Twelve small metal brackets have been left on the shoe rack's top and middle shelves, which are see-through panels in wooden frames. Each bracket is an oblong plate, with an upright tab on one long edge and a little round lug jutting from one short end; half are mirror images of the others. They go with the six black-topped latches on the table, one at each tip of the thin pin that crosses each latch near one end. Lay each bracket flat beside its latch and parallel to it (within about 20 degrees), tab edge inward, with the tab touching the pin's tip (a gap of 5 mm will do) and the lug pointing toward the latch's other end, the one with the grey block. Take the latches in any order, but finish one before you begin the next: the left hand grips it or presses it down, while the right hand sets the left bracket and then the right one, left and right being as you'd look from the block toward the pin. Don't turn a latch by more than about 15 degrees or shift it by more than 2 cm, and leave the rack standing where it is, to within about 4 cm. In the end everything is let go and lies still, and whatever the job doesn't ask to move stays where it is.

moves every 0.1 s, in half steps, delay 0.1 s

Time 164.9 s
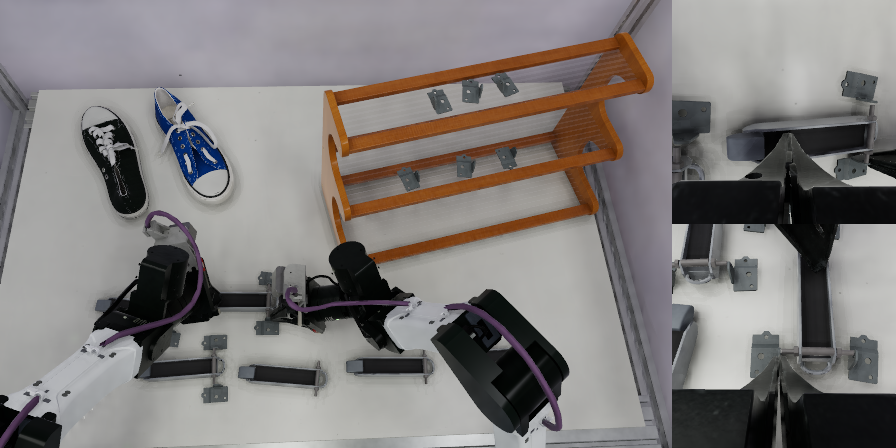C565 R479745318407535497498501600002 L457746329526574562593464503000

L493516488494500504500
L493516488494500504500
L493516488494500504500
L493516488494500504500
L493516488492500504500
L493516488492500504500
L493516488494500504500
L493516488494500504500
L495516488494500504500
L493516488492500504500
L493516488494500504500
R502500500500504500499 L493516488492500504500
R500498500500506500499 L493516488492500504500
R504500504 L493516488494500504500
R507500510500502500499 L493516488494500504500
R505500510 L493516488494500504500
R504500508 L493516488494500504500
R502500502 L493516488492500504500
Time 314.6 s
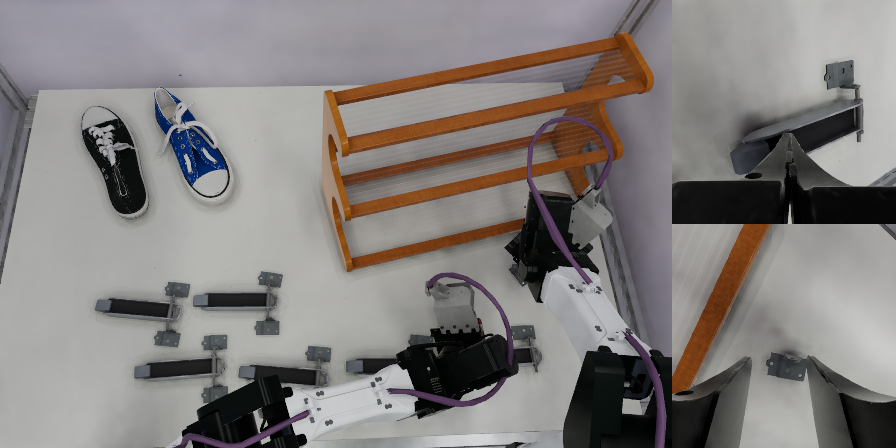C565 R596738347547574548566507425048 L570746305547567558584447493000

R515514475491526489500 L492516494
R515514481493516490500 L492516494
R511518487495512490500 L492516494
R509522488495508490500 L492516494
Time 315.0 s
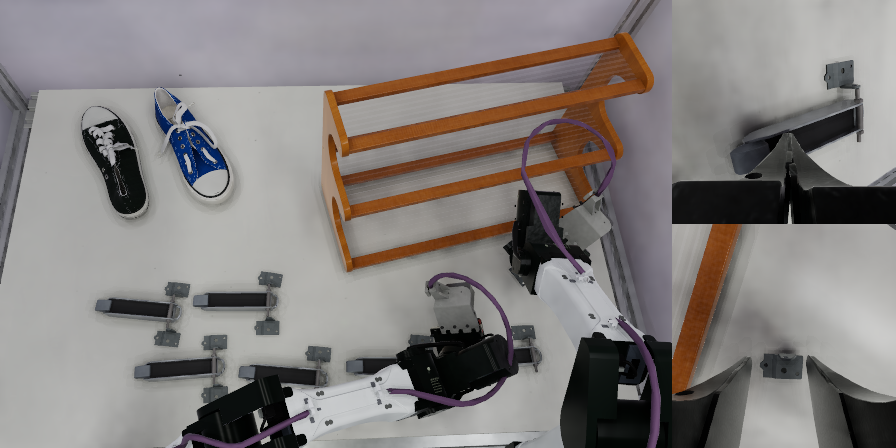C565 R597741345552575540557505418048 L570746305547567558584447493000

R507518488494506492500 L492516494
R509516490496506492500 L492516494
R509520488494504492500 L492516494
R509526486495504490500 L492516494
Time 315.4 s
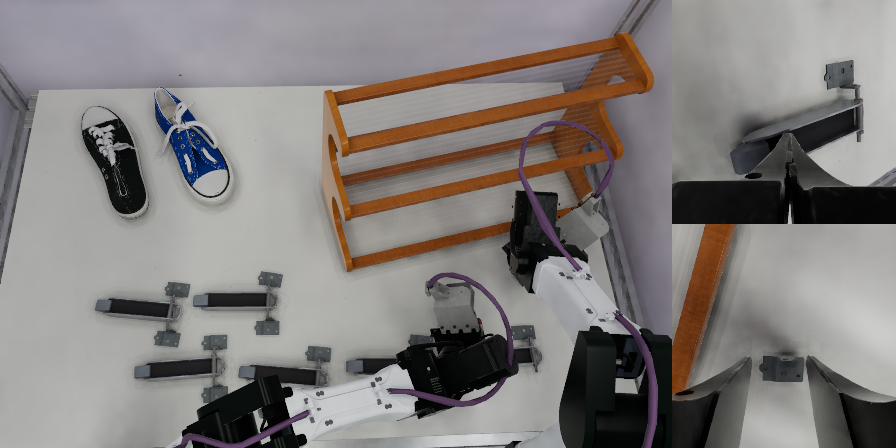C565 R597743345553575539556505417048 L570746305547567558584447493000

R509526484495504490500 L492516494
R507522482495504490500 L492516494
R507516484494504492500 L492516494
R507512486494504492500 L492516496
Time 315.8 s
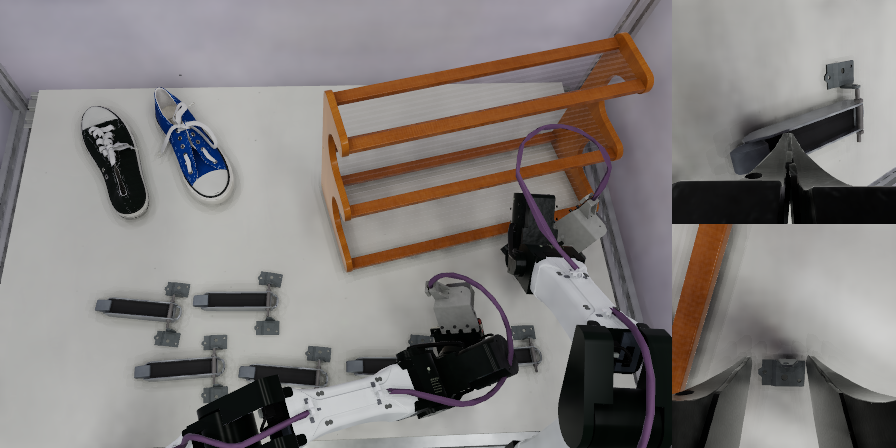C565 R597745346553575539555505417048 L570746305547567558584447493000

R507512484494504492500 L492516496
R507512484492504492500 L492516494
R507510484494502492500 L492516494
R507510484494502492500 L492516494
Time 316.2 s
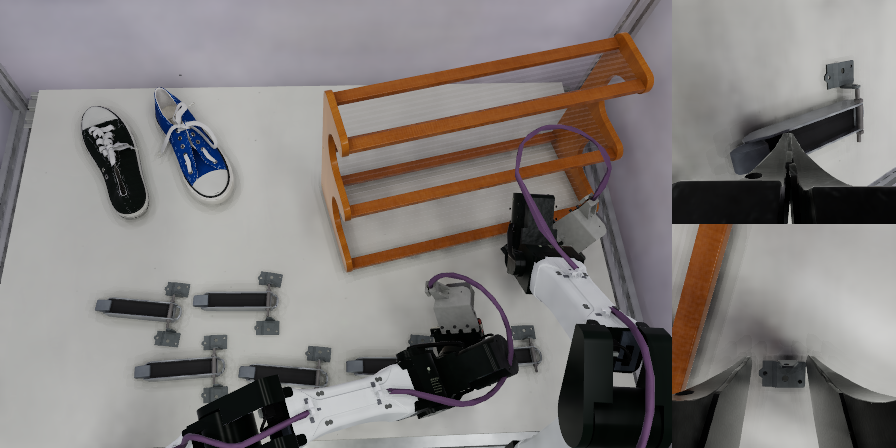C565 R597745346554575539555504416048 L570746305547567558584447493000

R505508486494502494500 L492516496
R504502492 L492516494
L492516494
L492516494
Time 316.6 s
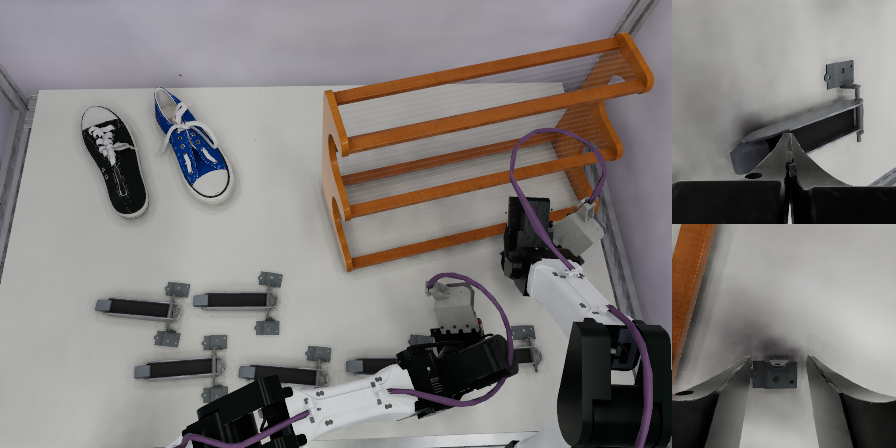C565 R598746344556574537554501416048 L570746305547567558584447493000

L492516494
L492516494
L492516494
R500500500500500500460 L492516496
R500498500500500500460 L492516496
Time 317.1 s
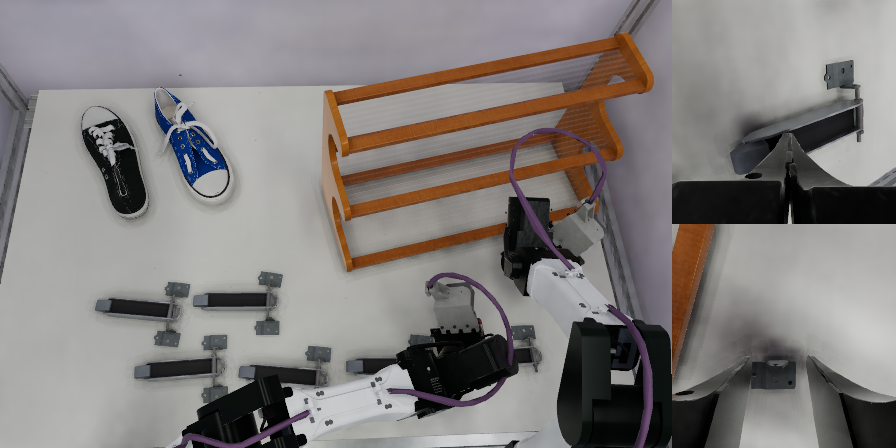C565 R598746344557574536554500416043 L570746305547567558584447493000

R500498502500500500463 L492516496
R498498502500500502486 L492516494
R498498502500500502487 L492516494
R498498502500500500487 L492516494
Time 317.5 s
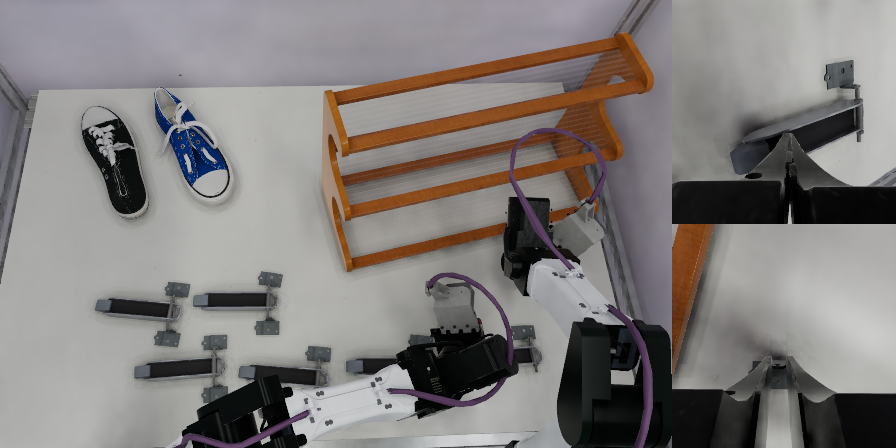C565 R598746344557574536554500416014 L570746305547567558584447493000

R498486502 L492516496
R498476502 L492516496
R500460502 L492516494
R500446506 L492516494
R498438498504490502490 L492516496
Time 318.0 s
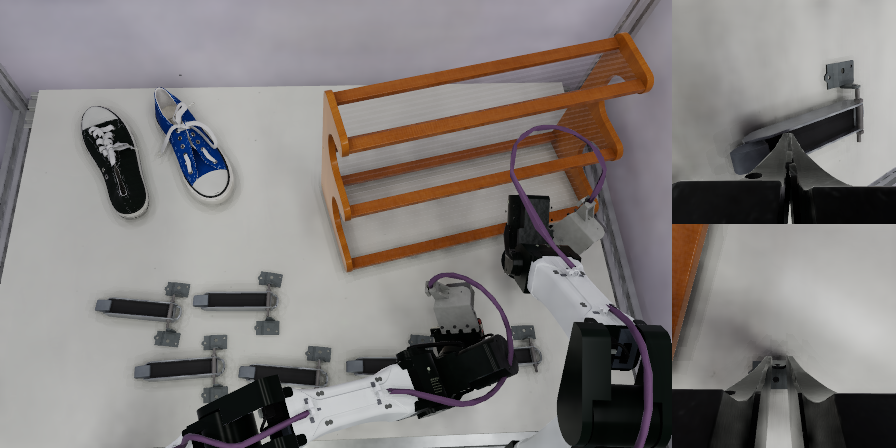C565 R598745343557575534554497416014 L570746305547567558584447493000

R499434490502482504490 L492516494
R495440474502468504490 L492516494
R494450464498456506490 L492516494
R493468446496448506490 L492516494
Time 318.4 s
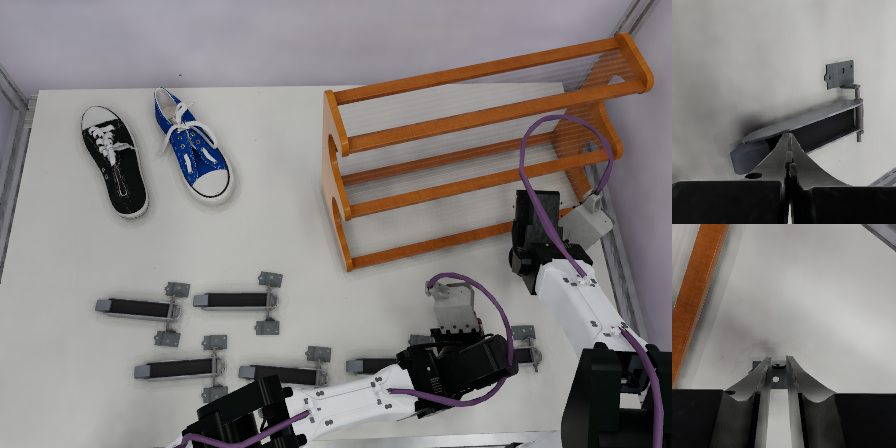C565 R597737341554575539560499420014 L570746305547567558584447493000

R492478433494442506490 L492516496
R488484427494438506490 L492516496
R486484429496434506490 L492516494
R484484429498434506490 L492516494
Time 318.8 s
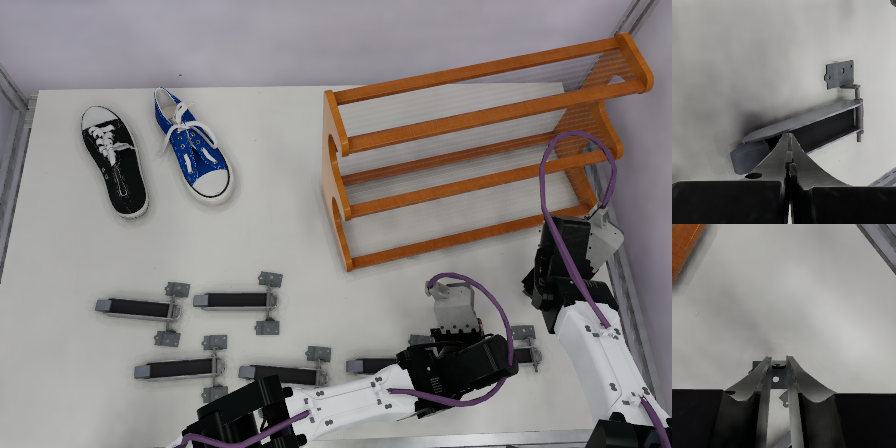C565 R598732330543577547576498435014 L570746305547567558584447493000

R480488425498432506490 L492516494
R474494422498430506490 L492516494
R470496422500428506490 L492516496
R466500422502428504490 L492516494
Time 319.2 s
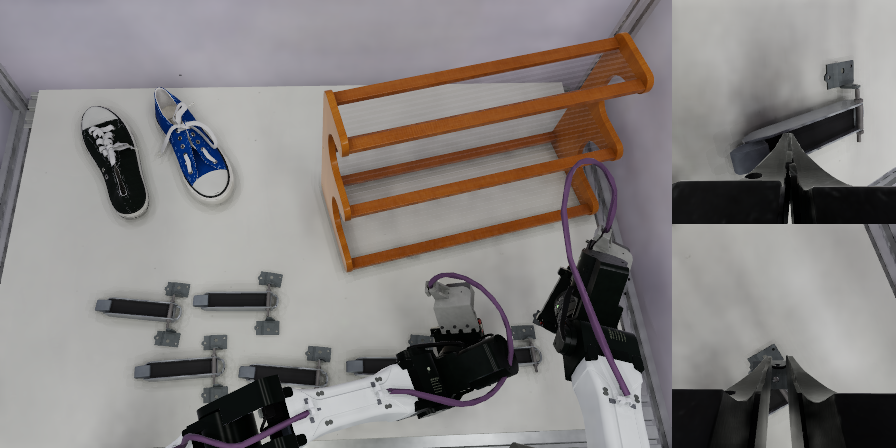C565 R598729318529578556590499456014 L570746305547567558584447493000

R464504422504426504490 L492516494
R462512424506430502490 L492516494
R464516430506436500490 L492516494
R463518448506444500490 L492516496
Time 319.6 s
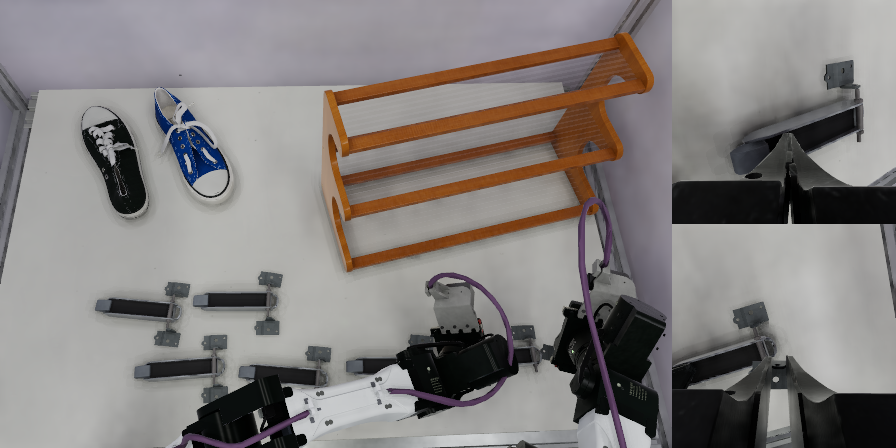C565 R597728305515577562598498478014 L570746305547567558584447493000

R464524464506452502490 L492516496
R467528478508458502490 L492516494
R471532482508466504490 L492516494
R475526489510472503490 L492516494
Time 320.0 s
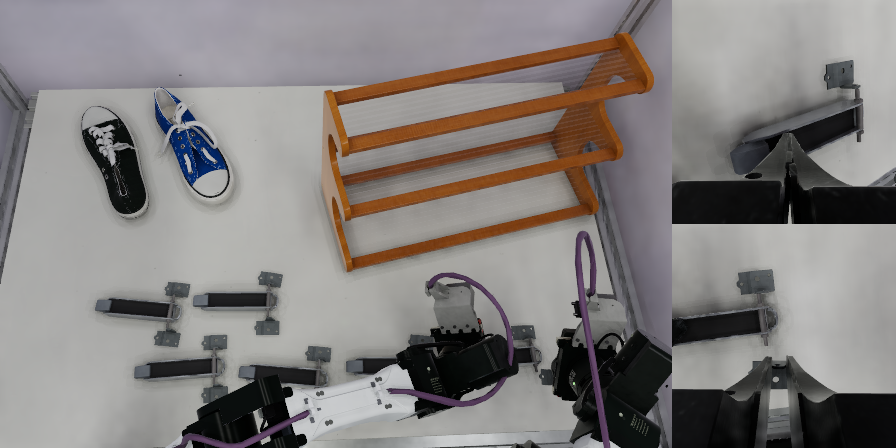C565 R595731298506577564600497494014 L570746305547567558584447493000

R480514499510476503490 L492516494
R482512505510480503490 L492516494
R484514507510484505490 L492516494
R484520507510486505490 L492516494
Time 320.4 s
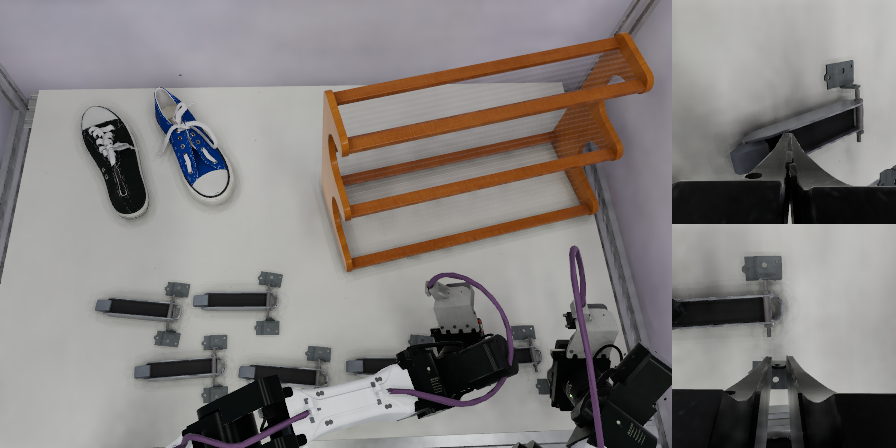C565 R594734295502577564600496501014 L570746305547567558584447493000

R486520507510488505490 L492516494
R489512511512488503490 L492516494
R493504516514490501490 L492516494
R495498520514490501490 L492516496
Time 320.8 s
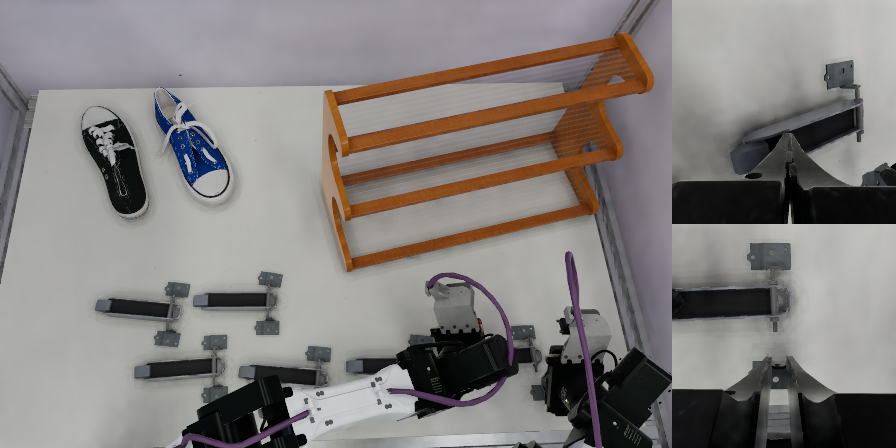C565 R593737294500578562600498502014 L570746305547567558584447493000

R493496520514490501490 L492516494
R493496520514490501490 L492516494
R493496518514492503490 L492516494
R493496516512492503490 L492516496
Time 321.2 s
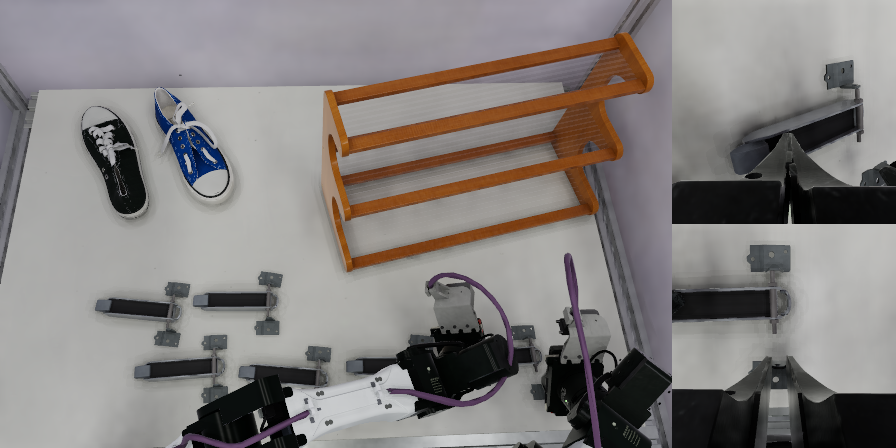C565 R593737294500577564600497504014 L570746305547567558584447493000

R495494514510494503490 L492516496
R495496510506496500490 L492516494
R498498504 L492516494
L492516494
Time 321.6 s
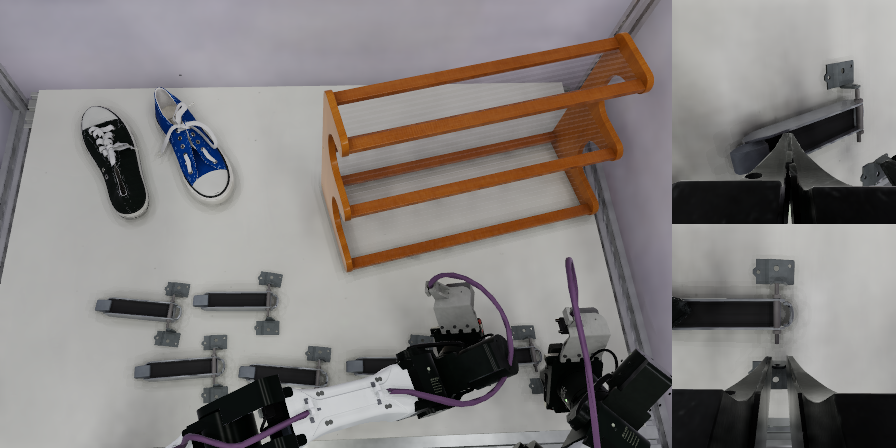C565 R592736296497574567600498506014 L570746305547567558584447493000

L492516494
L492516494
L492516494
L492516494
L492516496
R502520500500496498490 L492516496
R504534502502492496490 L492516494
R504538504504490496490 L492516494
R502534504502492498490 L492516496
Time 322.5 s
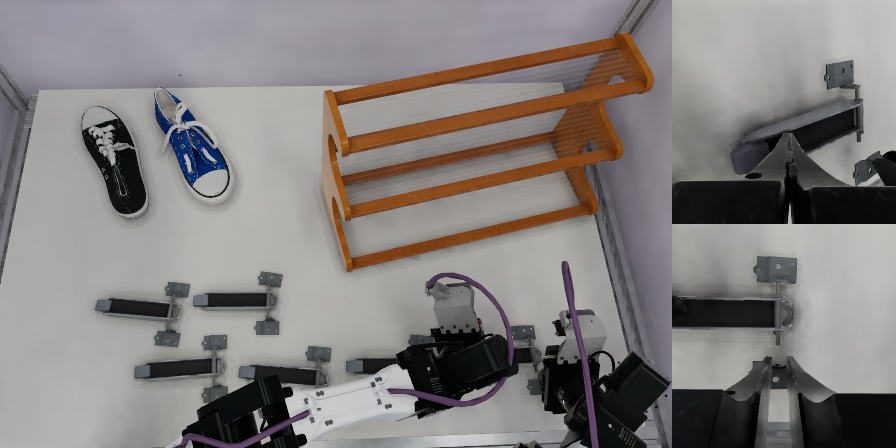C565 R592740296496574567600498508014 L570746305547567558584447493000

R502522508504494498490 L492516496
R500516508 L492516494
R500512508 L492516494
R502508508 L492516494
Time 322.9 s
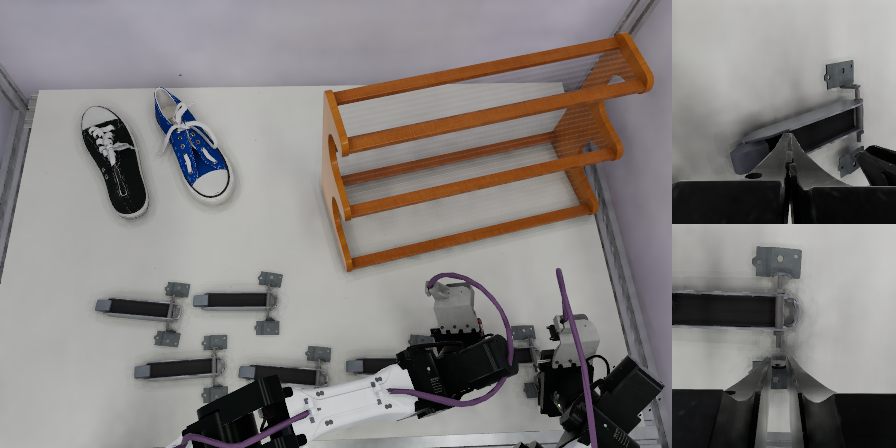C565 R592744296496574567600497509014 L570746305547567558584447493000

R503504510 L492516494
R501504512502500500490 L492516494
R499504514 L492516496
R497504516 L492516494
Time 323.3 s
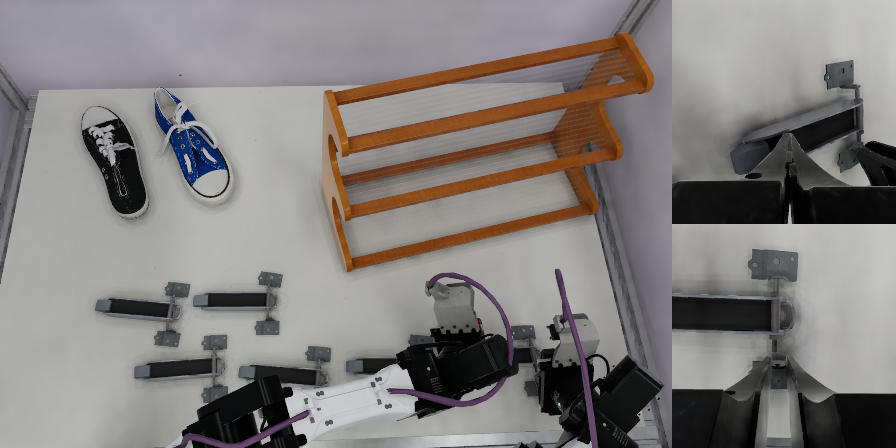C565 R593744297496573568599496510014 L570746305547567558584447493000

R495504516498500502490 L492516494
R493508512496500504490 L492516494
R498508508 L492516496
R504504504 L492516496
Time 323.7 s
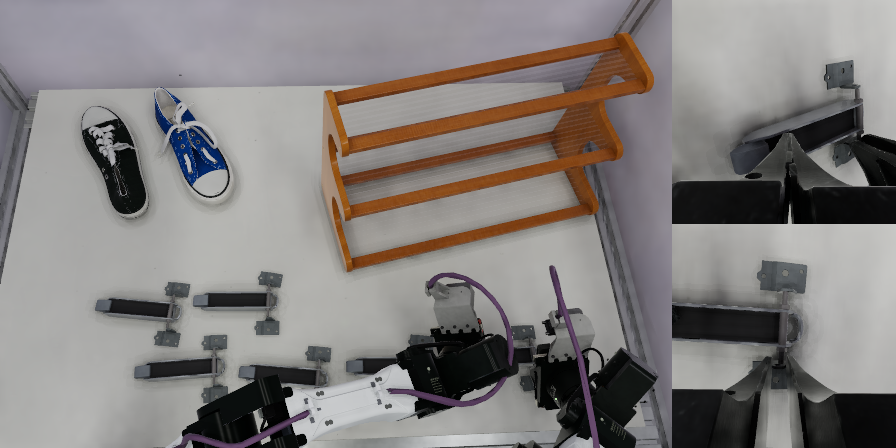C565 R591745299493573568599498513014 L570746305547567558584447493000

R506500502 L492516494
R506500502 L492516494
R506500502 L492516496
R506500502 L492516496
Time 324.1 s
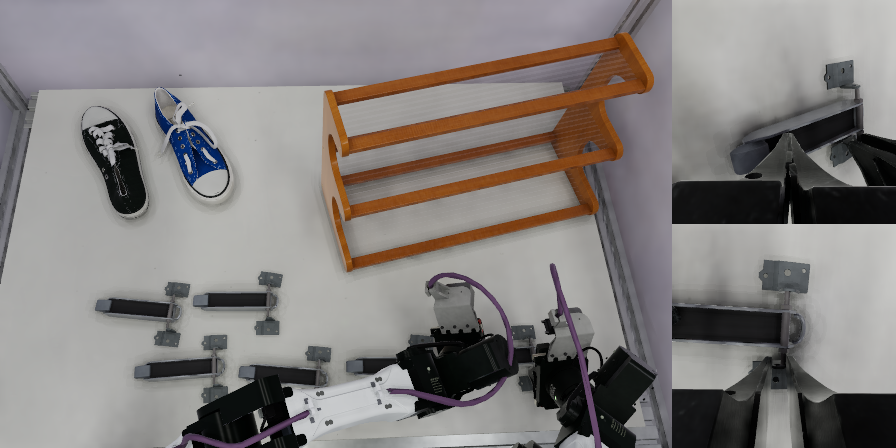C565 R591745299492574567599499512014 L570746305547567558584447493000

R506498502 L492516494
R504498502 L492516494
R504498502 L492516494
L492516496
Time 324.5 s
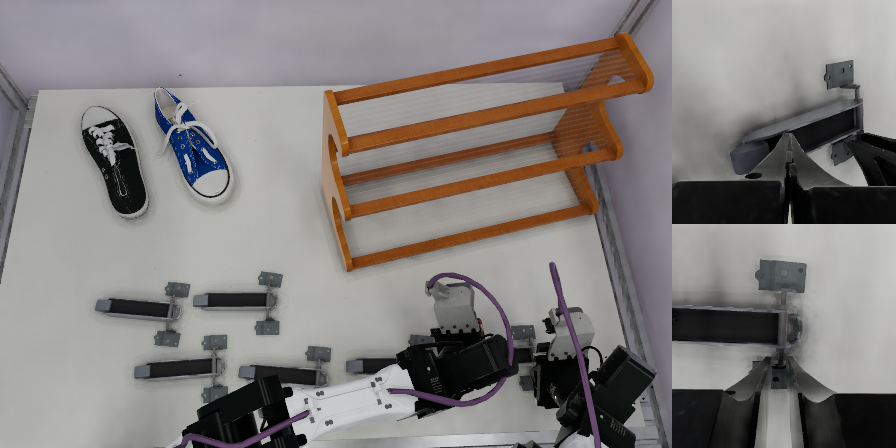C565 R591745299494574567599498511014 L570746305547567558584447493000

L492516494
L492516494
L492516494
L492516496
L492516496
R500498502502500498518 L492516494
R500498502502500498518 L492516494
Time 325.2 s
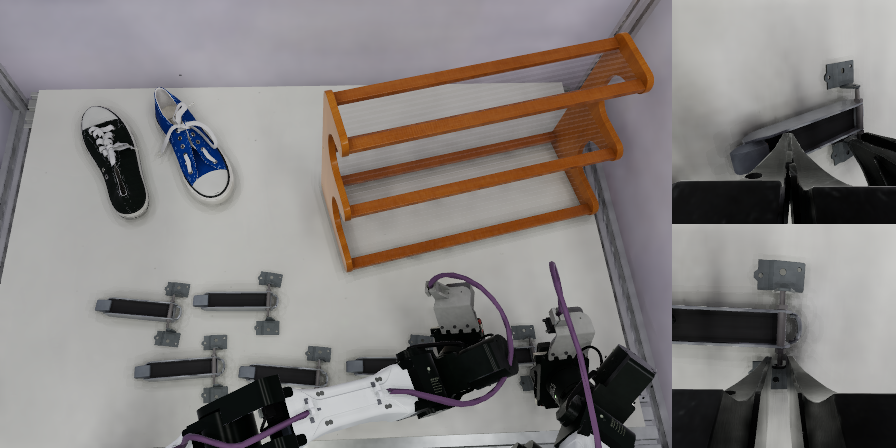C565 R592746299494574567599498511014 L570746305547567558584447493000

R500498502502500498516 L492516494
L492516496
L492516494
L492516494
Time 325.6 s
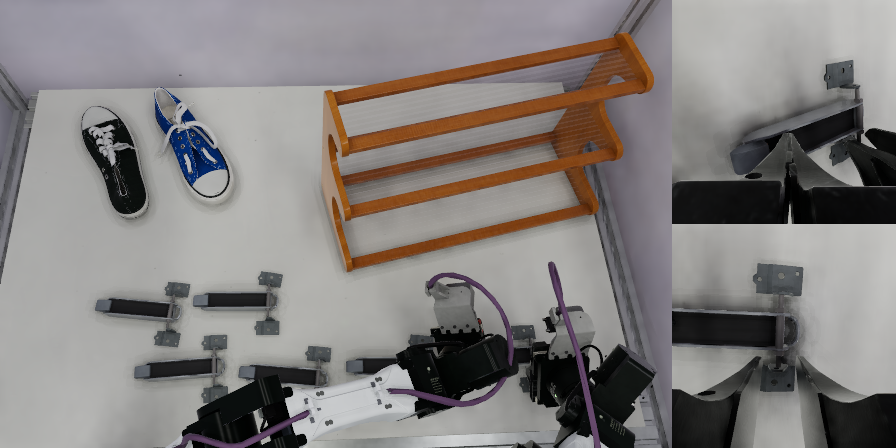C565 R592745300495573568599497511031 L570746305547567558584447493000

R498502496 L492516494
R498504496 L492516494
R498504496 L492516496
R498494496 L492516496
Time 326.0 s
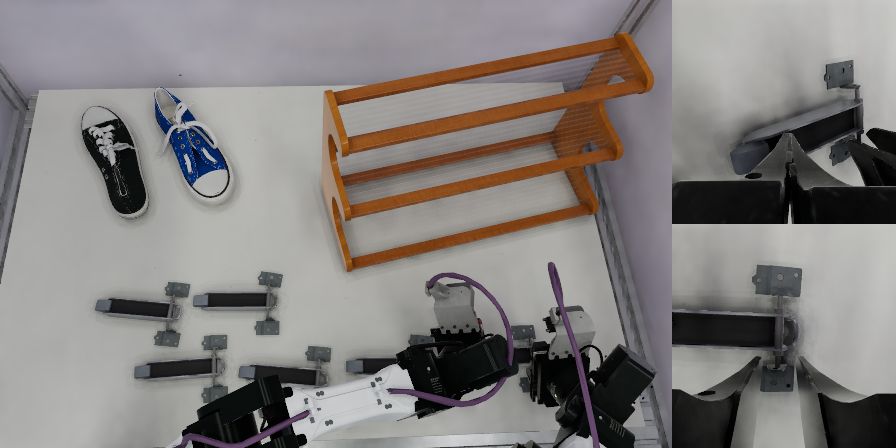C565 R592745300495573568599497511031 L570746305547567558584447493000

R500482496 L492516496
R500466494 L492516494
R502450494 L492516494
R510428493498500500516 L492516496
R515418489496500502517 L492516494
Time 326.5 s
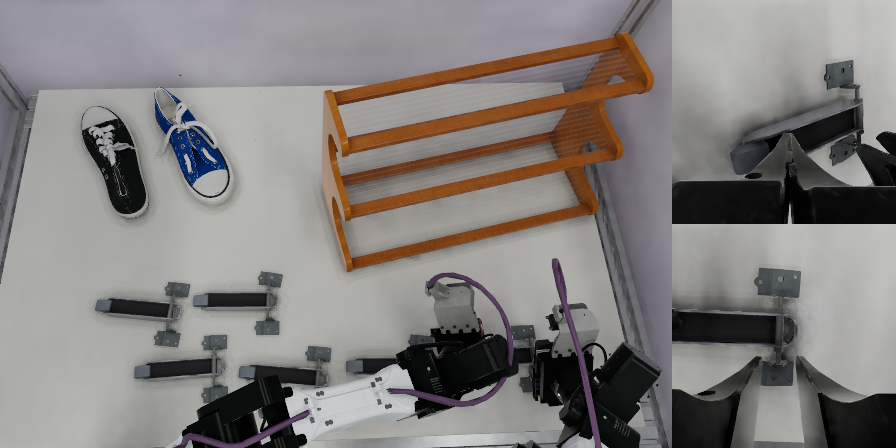C565 R592740300495573568599497511033 L570746305547567558584447493000

R511438487496500502512 L492516494
R488446491496496504500 L502494500500500498500
R464452494496492508500 L514474505503500490500
R466460496498492508500 L524452509505498482500
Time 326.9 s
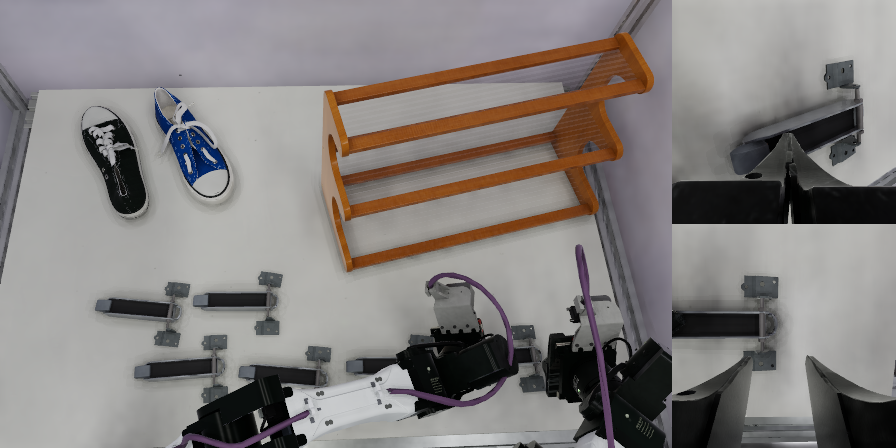C565 R595730299498573568600495508047 L570746305547567558584447493000

R480468499500496506500 L533430516509496474500
R492490494498500506500 L531430514507496476500
R492498492496500506500 L529432514507496476500
R494496496 L527432514507496478500
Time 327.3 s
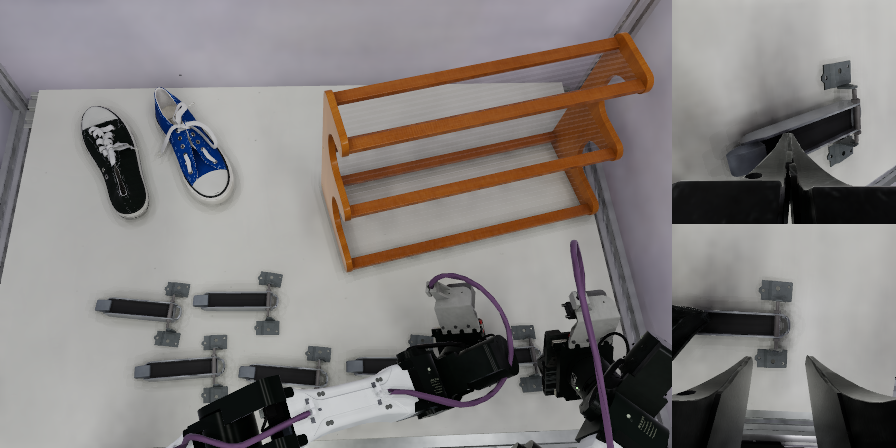C565 R592726299495573568599496511047 L570746305548566558584446493000

R496494498 L525432515507496478500
R498494500 L525432515507496478500
R500494502 L525432515507496478500
L525434513507498478500
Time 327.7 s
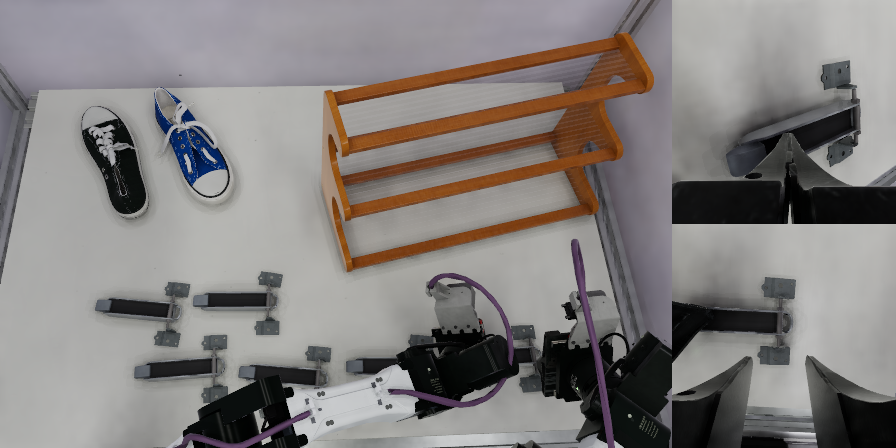C565 R591725299494574567599497511047 L571746305548566558583445493000

L523438513507498480500
L517442511507498484500
L512450509505498488500
L506456508504498492500
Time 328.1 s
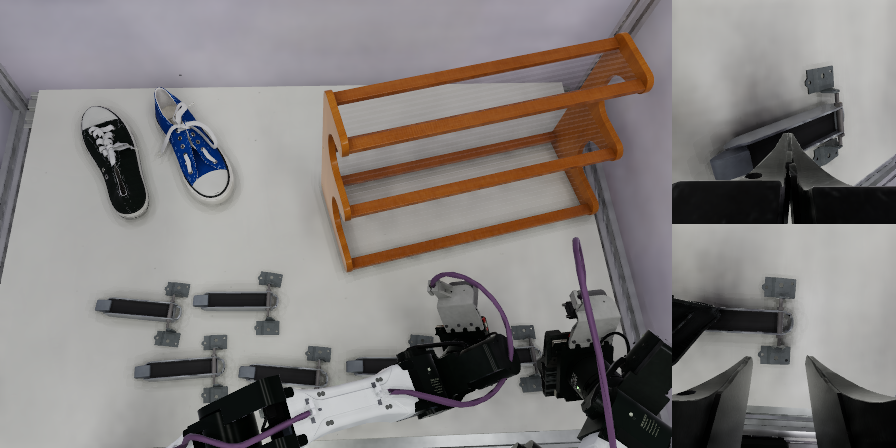C565 R591725299494574567599498511047 L573743306551562559580441493000

L504462506504498494500
L500468504
L500474504
L498472502
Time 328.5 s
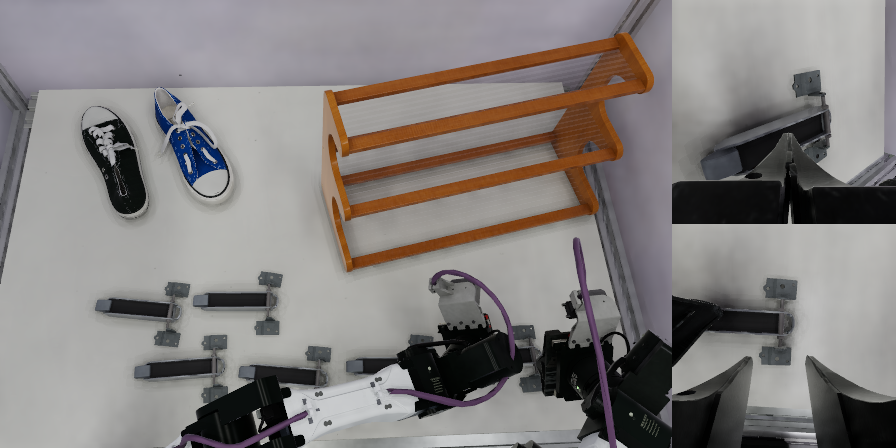C565 R591725299493574567599498512047 L574739306552560560579439492000

L498472500
L494470504
L486468505
L465460510497498510528
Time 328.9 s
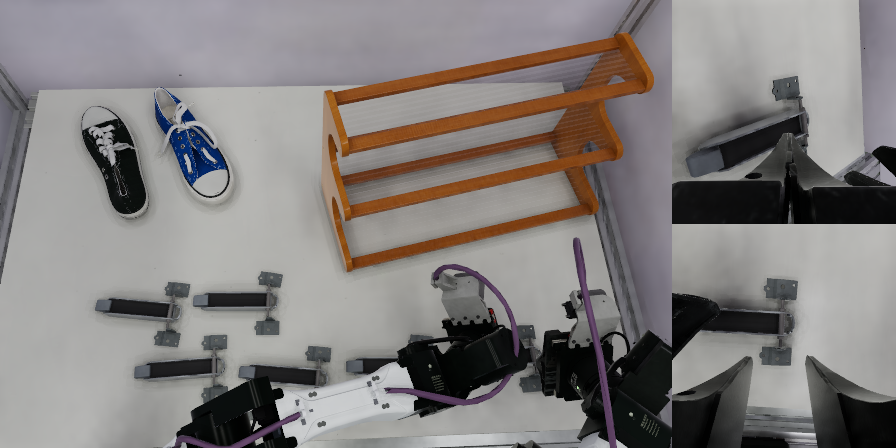C565 R591725299493574567599498512047 L575732307554557562576436492000

L445454515499496514528
L449472511499498516525
L435478522499496516500
L420496528501494518500
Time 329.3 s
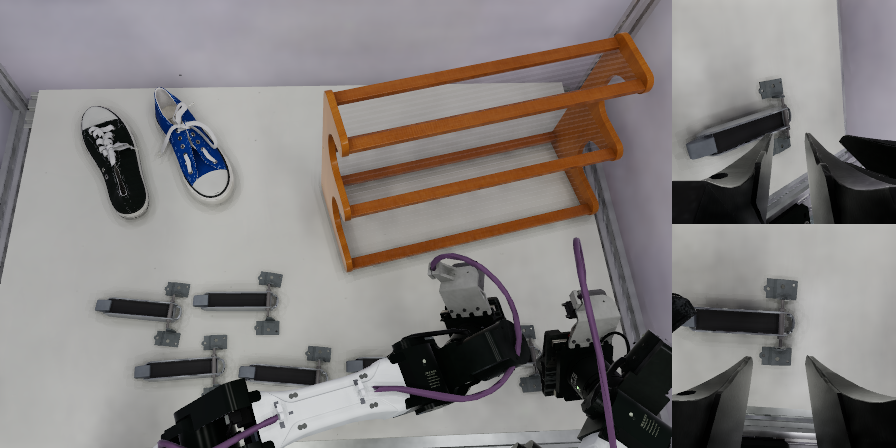C565 R591725299493574567599498512047 L572720308555556563575435492028

L404508531501494524500
L419526524501496524500
L419524522501496522500
L413530517501496524500
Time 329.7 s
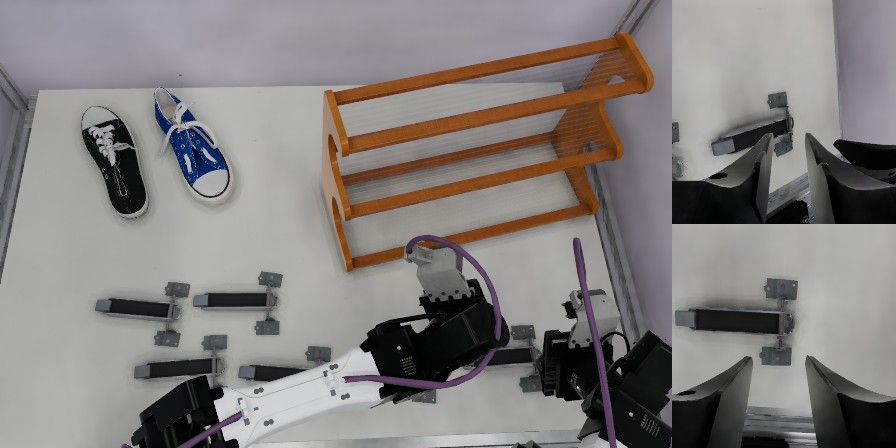C565 R591725299493574567599498512047 L563712312552555566576435494028

L399534517499496526500
L413528519499496522500
L411524521501496522500
L405528517501496522500
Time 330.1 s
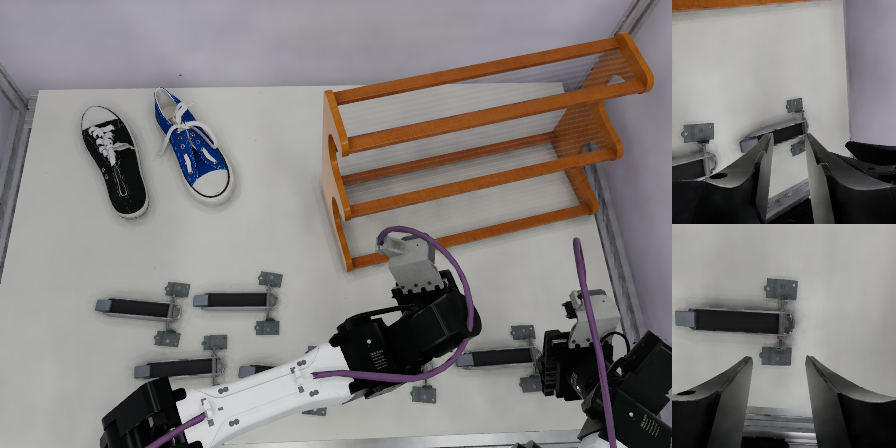C565 R591725299493574567599498512047 L552708314548555568578438495028

L395538514499496526500
L413540513499496524500
L413530515501496522500
L409534513499496522500
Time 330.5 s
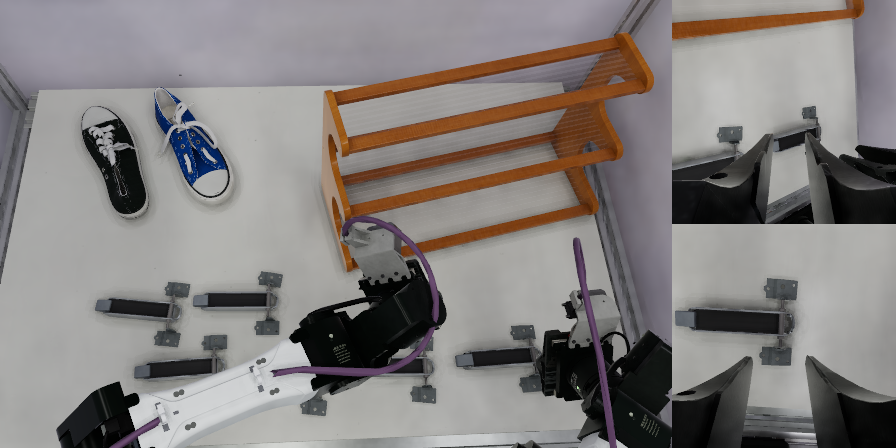C565 R591725299493574567599498512047 L540704317544554571580440496028

L397540510499496526500
L413538511499498522500
L413534511499498522500
L411538509499498524500
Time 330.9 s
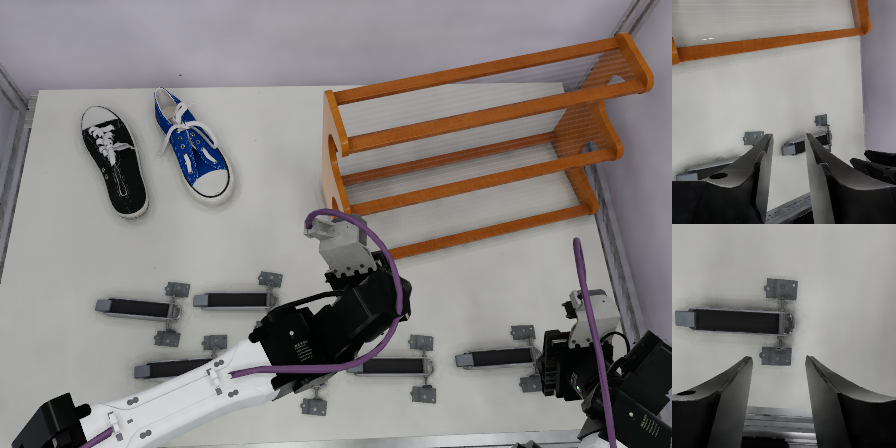C565 R591725299493574567599498512047 L528700319541553574581441497028

L401538511497498526500
L415540509497498524500
L415538507497498524500
L414542503497500524500
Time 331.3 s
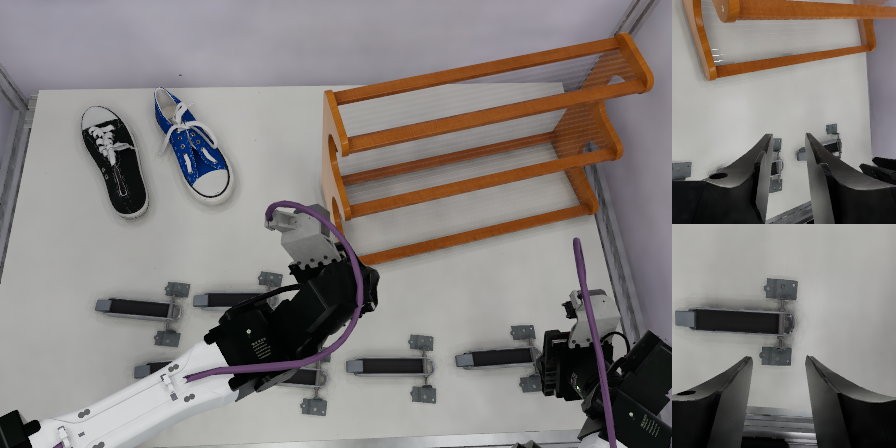C565 R591725299493574567599498512047 L516695322537551578582443498028

L404546505495498526500
L418548504493500524500
L422544504493500522500
L422548500493502524500
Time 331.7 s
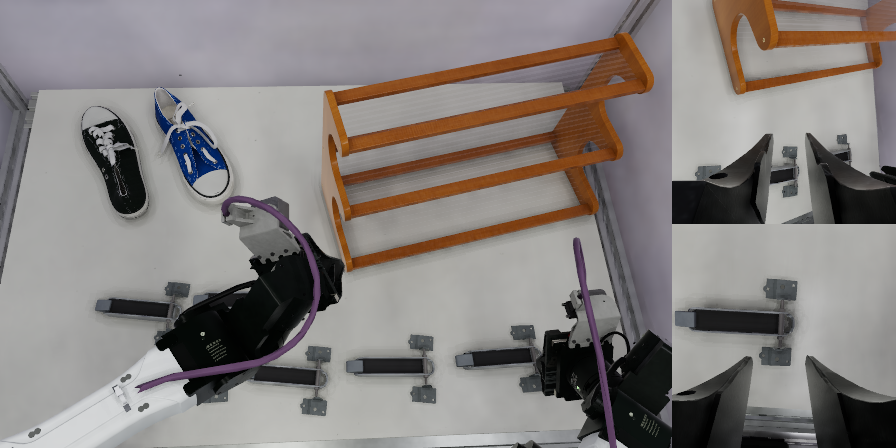C565 R591725299493574567599498512047 L503691324533548581583444500028

L412552499493502526500
L426554498491502524500
L428550498491504522500
L428550496491504522500
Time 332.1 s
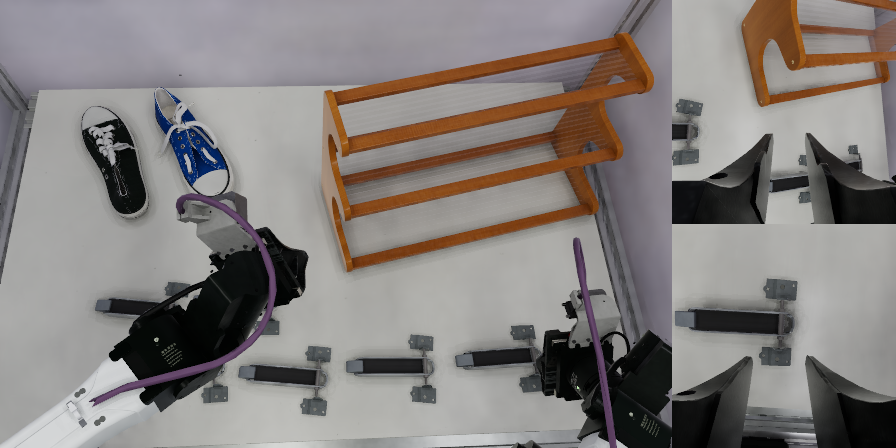C565 R591725299493574567599498512047 L491687325528545585584446501028

L416556497489504523500
L432556496489504521500
L434550496489504519500
L434552496489504519500
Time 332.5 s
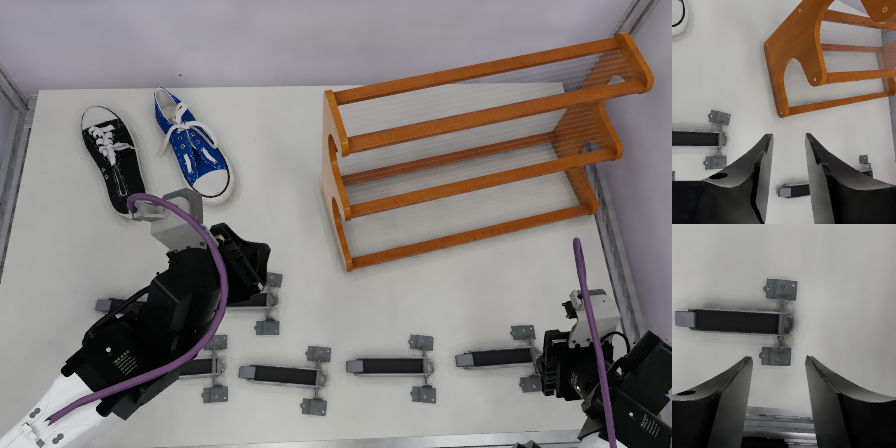C565 R591725299493574567599498512047 L478684326524542587585447502028

L422556498489502519500
L436556499487502519500
L440552497489504517500
L440550499489504517500
